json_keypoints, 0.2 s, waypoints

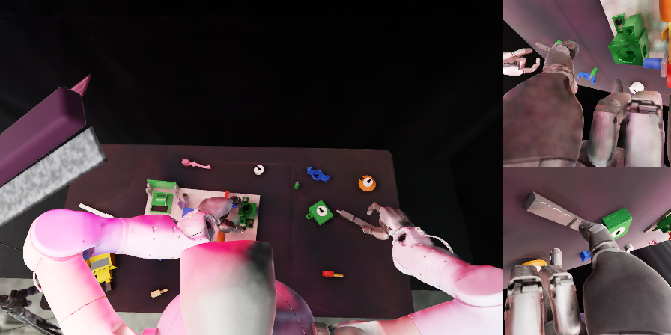R 374 -428 58, 19 32 -93, -86 50 0, 40, tips -54 -64 201, -51 -114 201, -28 -74 101, -8 -76 93, 11 -84 84. L 379 0 124, -7 -45 -89, 98 14 -15, 66, tips -56 58 198, -55 137 198, -28 79 96, -7 80 91, 12 87 82. Camera 74 -35 1201, 41 -1 -91, -3 -100 0
{"right": {"points": [351.5, -466.5, 169.0, 399.7, -443.1, 57.5, 348.0, -412.8, 57.6], "thumb": [-54.2, -64.3, 200.5], "index": [-50.9, -114.4, 201.3], "middle": [-28.2, -74.5, 100.9], "ring": [-8.4, -76.0, 92.7], "little": [11.2, -84.0, 83.8]}, "left": {"points": [387.2, 53.6, 230.5, 421.3, 5.9, 117.2, 336.8, -6.6, 130.0], "thumb": [-56.4, 57.6, 197.7], "index": [-55.5, 136.8, 197.7], "middle": [-27.7, 78.8, 96.3], "ring": [-6.9, 80.3, 90.8], "little": [12.4, 86.7, 82.1]}}

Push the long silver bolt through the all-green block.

{"right": {"points": [337.6, -489.7, 170.4, 384.3, -470.6, 57.6, 334.0, -439.3, 57.6], "index": [-51.2, -115.3, 201.5], "ring": [-8.4, -75.9, 92.8]}, "left": {"points": [387.1, 53.7, 230.1, 421.7, 5.9, 116.8, 335.8, -6.8, 130.0], "thumb": [-56.3, 57.8, 197.7], "index": [-55.3, 136.3, 197.7]}}
